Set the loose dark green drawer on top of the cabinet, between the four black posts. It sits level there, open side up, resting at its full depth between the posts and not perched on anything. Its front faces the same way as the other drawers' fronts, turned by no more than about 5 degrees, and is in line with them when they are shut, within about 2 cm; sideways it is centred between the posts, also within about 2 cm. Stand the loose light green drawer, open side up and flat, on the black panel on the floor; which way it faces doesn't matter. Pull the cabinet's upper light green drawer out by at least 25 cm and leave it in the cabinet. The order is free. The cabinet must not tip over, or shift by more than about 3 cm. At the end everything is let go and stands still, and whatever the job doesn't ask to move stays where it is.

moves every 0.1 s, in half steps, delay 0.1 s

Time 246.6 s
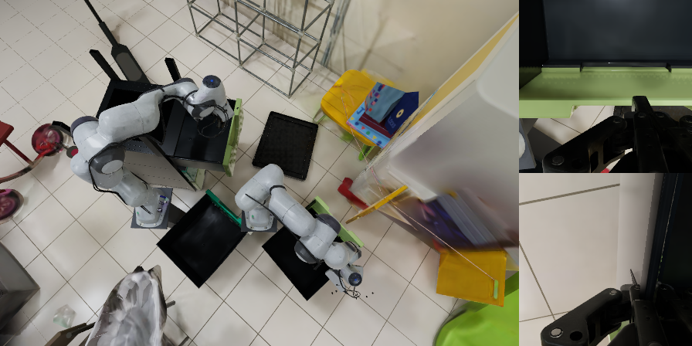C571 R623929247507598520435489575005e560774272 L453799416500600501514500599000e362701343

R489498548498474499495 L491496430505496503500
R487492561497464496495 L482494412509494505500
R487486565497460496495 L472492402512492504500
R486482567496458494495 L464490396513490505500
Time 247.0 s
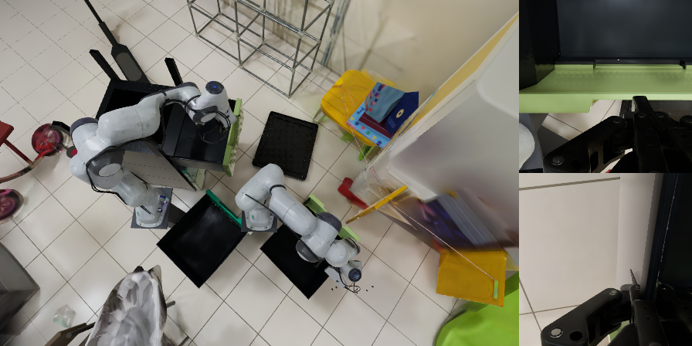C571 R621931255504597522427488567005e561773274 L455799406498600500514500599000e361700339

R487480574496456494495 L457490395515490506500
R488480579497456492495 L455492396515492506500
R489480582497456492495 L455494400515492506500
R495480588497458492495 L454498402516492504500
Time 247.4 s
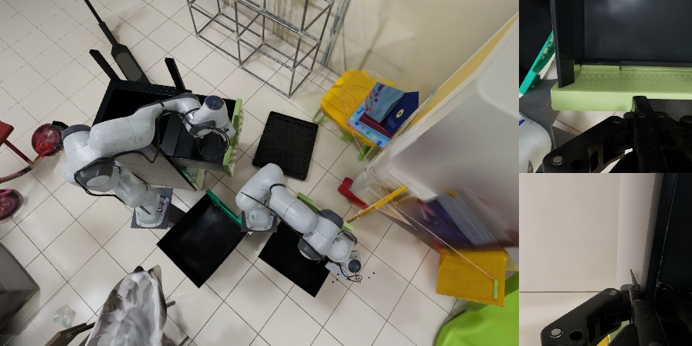C571 R619930267501597523415489552005e563769276 L452798390495600504511497599000e355699331

R502478593496458491495 L453500404514492503500
R506478593497460489495 L454502406514492503500
R510478595495462488495 L452504405512492502500
R511478596495464488495 L453506404512492499500
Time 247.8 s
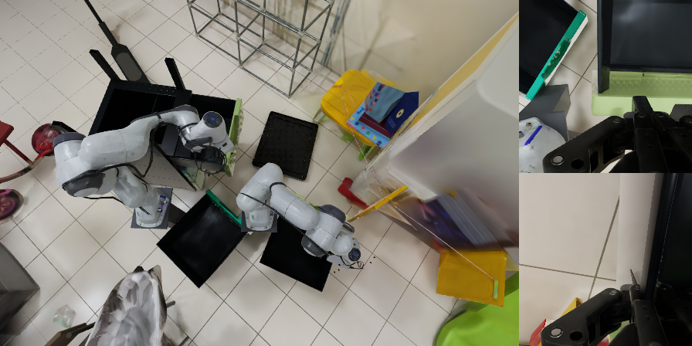C571 R619929281500598522407492537005e565767281 L449799376492599508510493599000e349699323

R510478593495466488495 L453508404512492499500
R510478593497468489495 L452512405512492499500
R510478593497470489495 L449516406510492498500
R511478591497472487495 L452520410510492498500
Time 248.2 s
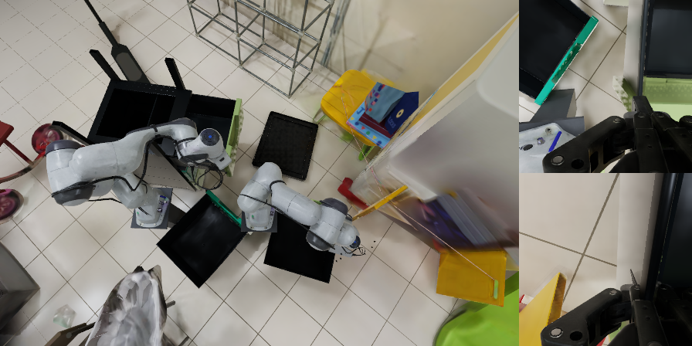C571 R620928296500598521403495524005e569765287 L446800362490599510508490599000e343700317

R510478593497474489495 L450526414508492497500
R508476594497476489495 L451532416508492497500
R508476594497476489495 L451534421508492497500
R510476595496480491495 L454540424509490496500
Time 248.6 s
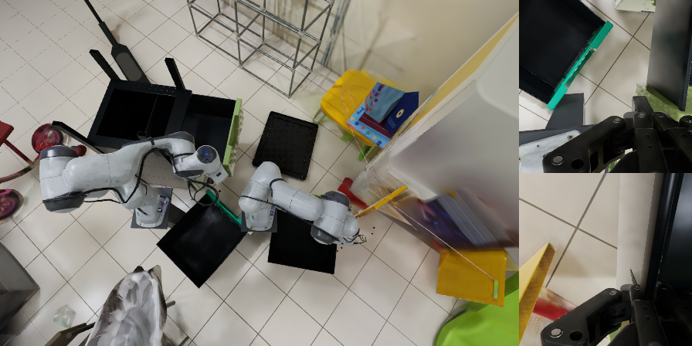C571 R621927310501598521401498514005e572763294 L441805348489599511507490599000e338702312

R509476597497482492495 L456546428509490496500
R510476595497484492495 L461550432507490495500
R511474596498486495495 L466556435507490495500
R511474596498488495495 L469560437505490494500
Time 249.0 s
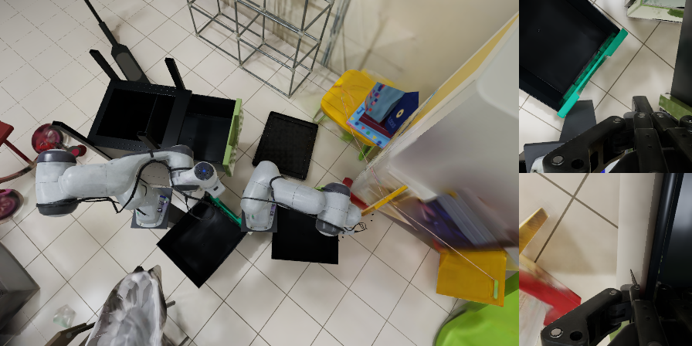C571 R621926324500598520400499506005e575762302 L437812335487598512504489599000e335703310

R514474595499490497495 L475562440505490494500
R513474597499492497495 L481568441505490496500
R512474599500494500495 L487572442504488497500
R513474597 L492578442503486499500
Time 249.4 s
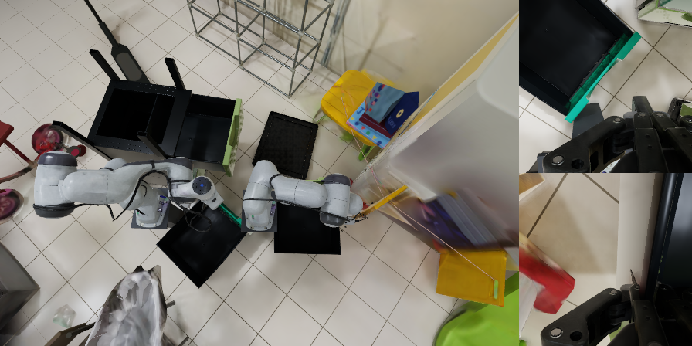C571 R622925338499598520400499502005e578761311 L434820325487598513501487599000e336703309

R512474599501496503495 L500582439500486500500
R514474599 L505586437497484501500
R515474598501496503495 L509586439496484503500
R520476600501498503495 L512586441496482503514
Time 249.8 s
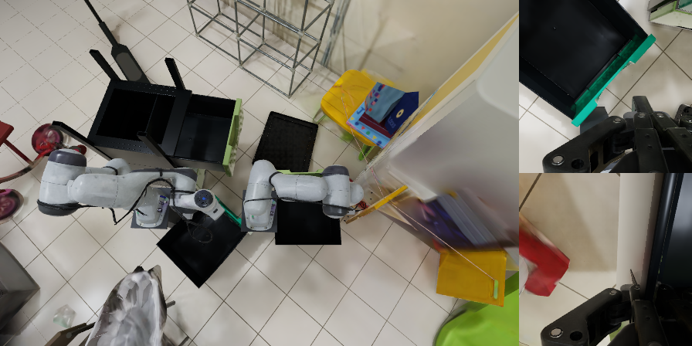C571 R622923352497598520400497499005e579760320 L434831315485598512496488599000e343702312

R524478602503498504495 L518584444496480503509
R525480600503500504495 L522582448499482502508
R526480603503500504495 L524580445498482499507
R526482603503502504495 L522582439499480497512
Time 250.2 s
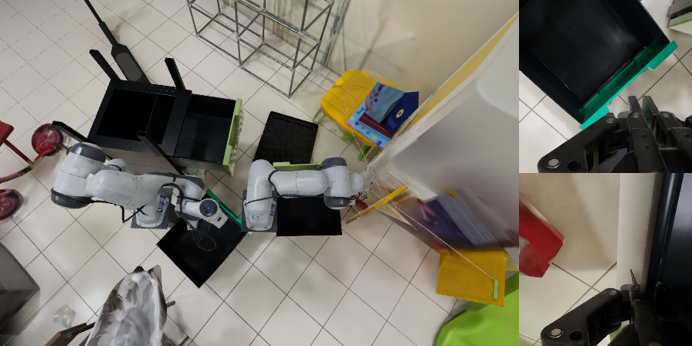C571 R622920366493598520400494498005e579759329 L436841306483598509487489599010e357701319

R526482603 L520582436497480496510
R524482607503502504495 L517584432498480495512
R523482609 L514586429496478494512
R523482609503504504495 L511586427498478495511
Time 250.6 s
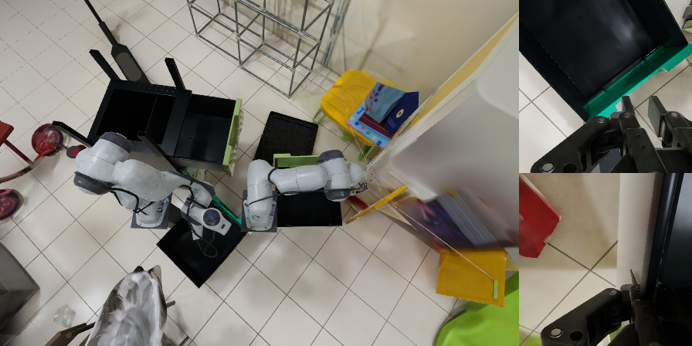C571 R623919380491598520400491498005e578759337 L439852297486599508477488597032e374704329

R521484608504506502495 L506588427499480493512
R520484609504506502495 L505588429503480490512
R518486608504506500495 L504586430506482488512
R513488610504506500495 L506586431510482485513
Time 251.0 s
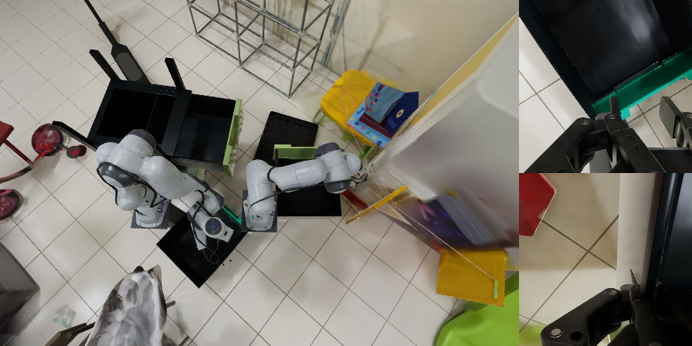C571 R623916394490598519401490500005e577759345 L440863288488599507465489593044e390711333

R510490611504508500495 L508586432511482483511
R508492610504508500495 L509586435511482483510
R507494605504510500495 L510588438510484480512
R508498598504510500495 L511592440510484480512
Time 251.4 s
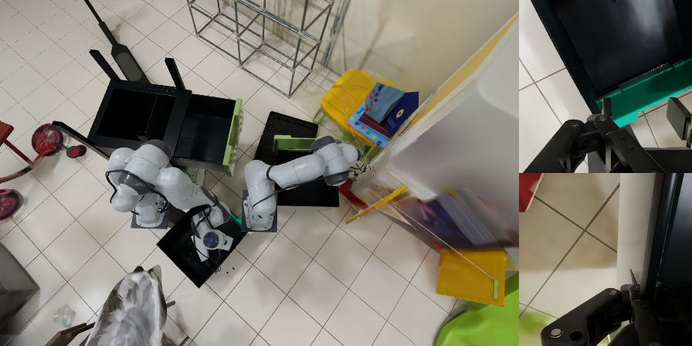C571 R621914408490597520401489503005e575759353 L442875279494599512455487588056e401719327

R509500592504508500495 L511592445511484479511
R515504566503506499495 L513596448509484478511
R520508544 L514598451509484478511
R523512525 L517596455507484477510
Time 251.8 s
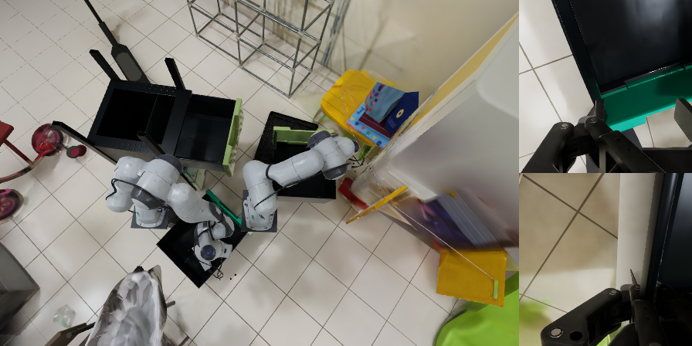C571 R619912418489597520401488505005e573759358 L444887272502598518444486582078e408728316

R526514516 L519598463505484478509
R524514515 L523600469505484478509
R525512517505502498495 L524600474503486477508
R523512521505502498495 L529600483502486479500
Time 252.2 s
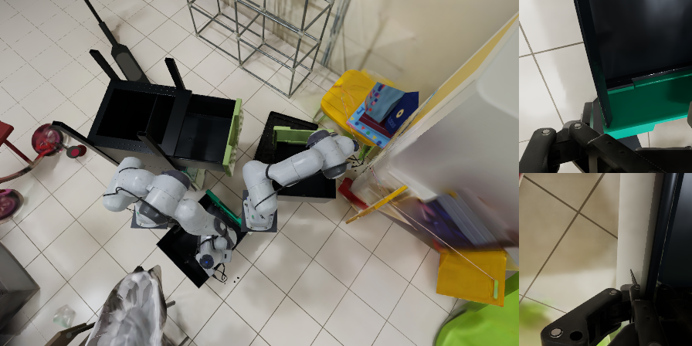C571 R620912417489598519401488506005e573759359 L447901269509597523435488575087e413739305

R522510523505502498495 L531596489498488481500
R522510523505502498495 L530586495498490483500
R522510523505502498495 L525570495496492487500
R522510523505502498495 L520556497495494488500
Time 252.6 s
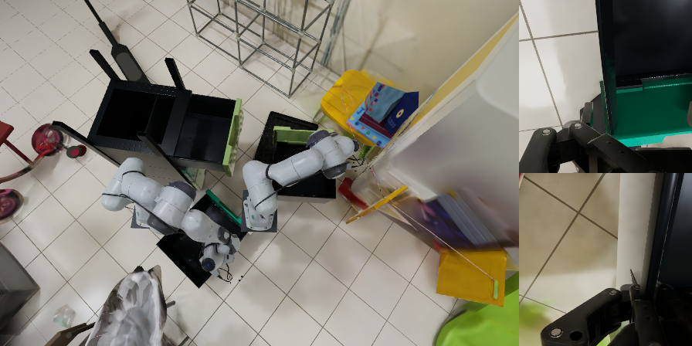C571 R620912417489598519401488506005e573759359 L452914269514596526428492569087e416750299

R522510523505502498495 L516544495495498488500
R520510522505502498495 L513534493495500488500
R515508519 L508528493496500491500
R508504515 L505522491496500491500
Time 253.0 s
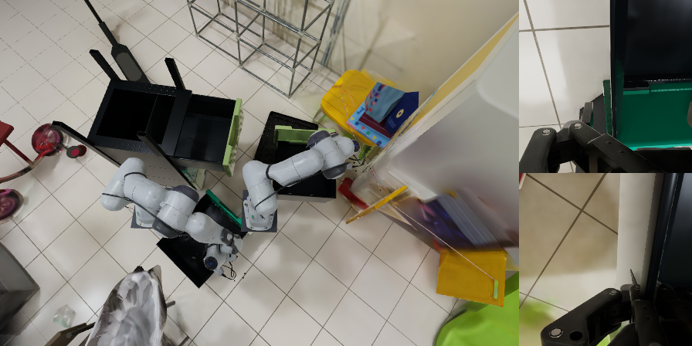C571 R622914418490597521401489507005e573761359 L455920270516595525425495566087e417756297

R503500508 L502520492496502494500e486516466
R499498502 L502518492496502494500e485514463
R498496499 L501518494496502494500
R497496496 L497516492496500494500
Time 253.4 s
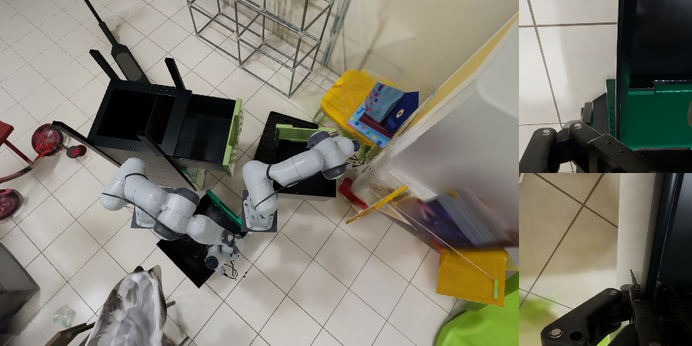C571 R623914420491597522401489508005e573763359 L457923271518595525424497565087e417759295

R497496496 L494512490
R497496496 L492508489
R497496496 L489504490
R497496496 L489500490
